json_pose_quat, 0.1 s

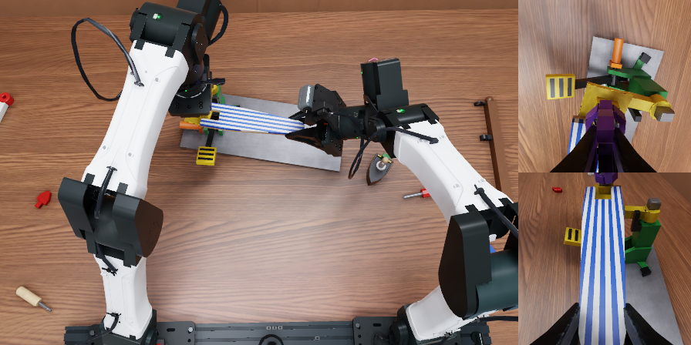R 371 -43 166, 17 85 -50, 98 -18 2, 30. L 405 136 205, 11 3 -99, 99 1 11, 9. Camera 27 32 912, 33 -1 -95, -2 -100 0
{"right": {"position": [0.371, -0.043, 0.166], "rotation": [0.315, -0.661, -0.558, -0.391], "gripper": 0.030}, "left": {"position": [0.405, 0.136, 0.205], "rotation": [0.031, 0.701, 0.711, 0.049], "gripper": 0.009}}

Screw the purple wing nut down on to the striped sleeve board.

{"right": {"position": [0.360, -0.044, 0.166], "rotation": [0.304, -0.682, -0.533, -0.398], "gripper": 0.000}, "left": {"position": [0.401, 0.126, 0.204], "rotation": [0.042, 0.704, 0.708, 0.026], "gripper": 0.000}}
